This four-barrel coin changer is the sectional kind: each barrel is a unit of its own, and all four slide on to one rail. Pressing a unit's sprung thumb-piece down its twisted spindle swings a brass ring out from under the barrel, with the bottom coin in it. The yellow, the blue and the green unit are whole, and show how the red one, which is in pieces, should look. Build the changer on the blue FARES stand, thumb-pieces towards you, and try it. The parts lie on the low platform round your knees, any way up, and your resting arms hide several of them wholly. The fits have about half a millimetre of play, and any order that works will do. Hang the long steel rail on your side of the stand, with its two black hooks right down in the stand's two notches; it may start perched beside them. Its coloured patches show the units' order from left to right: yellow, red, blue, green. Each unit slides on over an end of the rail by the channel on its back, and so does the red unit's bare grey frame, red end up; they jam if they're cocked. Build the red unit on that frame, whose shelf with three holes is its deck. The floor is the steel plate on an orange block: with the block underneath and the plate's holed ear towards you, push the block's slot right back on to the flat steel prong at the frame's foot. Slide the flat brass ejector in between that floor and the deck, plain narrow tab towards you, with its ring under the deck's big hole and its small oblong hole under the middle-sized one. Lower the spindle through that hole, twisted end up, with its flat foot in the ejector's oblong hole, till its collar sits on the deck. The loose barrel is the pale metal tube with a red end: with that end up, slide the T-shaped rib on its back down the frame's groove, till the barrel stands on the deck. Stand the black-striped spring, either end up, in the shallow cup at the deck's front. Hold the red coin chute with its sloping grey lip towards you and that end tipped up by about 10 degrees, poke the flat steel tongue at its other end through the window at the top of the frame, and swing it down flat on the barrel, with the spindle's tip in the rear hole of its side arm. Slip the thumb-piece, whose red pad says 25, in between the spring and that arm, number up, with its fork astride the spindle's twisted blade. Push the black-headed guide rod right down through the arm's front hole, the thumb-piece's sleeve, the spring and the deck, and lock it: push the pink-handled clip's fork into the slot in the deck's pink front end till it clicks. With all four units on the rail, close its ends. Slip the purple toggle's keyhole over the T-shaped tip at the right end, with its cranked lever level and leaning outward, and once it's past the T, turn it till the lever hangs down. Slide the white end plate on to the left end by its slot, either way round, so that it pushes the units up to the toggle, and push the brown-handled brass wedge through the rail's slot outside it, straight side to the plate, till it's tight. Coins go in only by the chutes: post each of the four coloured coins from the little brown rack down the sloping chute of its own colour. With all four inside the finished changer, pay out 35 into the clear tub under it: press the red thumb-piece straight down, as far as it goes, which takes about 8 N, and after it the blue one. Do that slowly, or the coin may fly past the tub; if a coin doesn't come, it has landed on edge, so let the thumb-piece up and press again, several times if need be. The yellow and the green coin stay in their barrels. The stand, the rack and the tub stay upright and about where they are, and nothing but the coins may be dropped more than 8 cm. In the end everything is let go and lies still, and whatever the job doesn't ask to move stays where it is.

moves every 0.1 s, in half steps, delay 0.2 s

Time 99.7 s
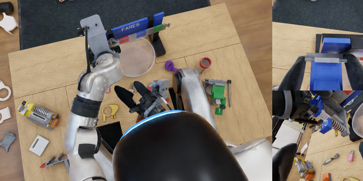C577 R492649289431520570554578531085e564635238 L473648321475570567593499535058e468621250

L537496509502508496490
L539496510502508496490
L533496509504508495490
L534496507503508497490
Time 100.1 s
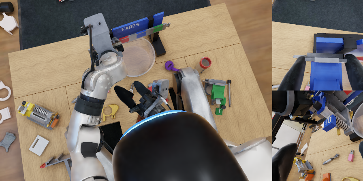C577 R492649289431520570554578531085e564635238 L475647322475570567593499536058e470621251

L537494509503508497490
L539494510502506496490
L536496508502506496490
L530496506502506496490
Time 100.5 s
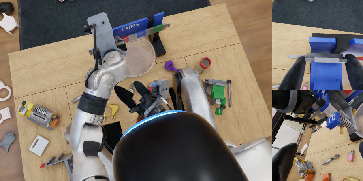C577 R492649289431520570554578531085e564635238 L477648322475570567593499536058e471620251

L524494505502508494490
L522494505502508496490
L523496503502508496490
L523496503502506496490
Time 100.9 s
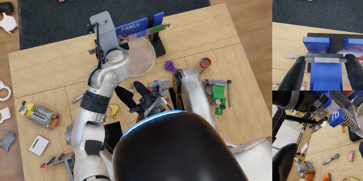C577 R492649289431520570554578531085e564635238 L478648323475570567594499535058e472620252

L522494505503506497490
L522494505502506496490
L522494505502506496490
L528494505502506496490
L532494507502506496490
L531494508502506496490
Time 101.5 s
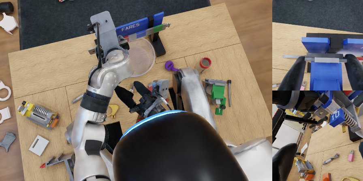C577 R492649289431520570554578531085e564635238 L479647323475570567594499535058e472620252

L533494509503506497490
L535494510503506497490
L533494509503506497490
L534494507503506497490
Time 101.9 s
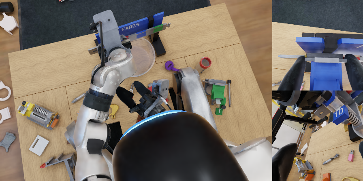C577 R492649289431520570554578531085e564635238 L481647324475570567593499535058e474620253

L534492507503506497490
L533492509503506497490
L529494508502506496490
L526494506503506497490
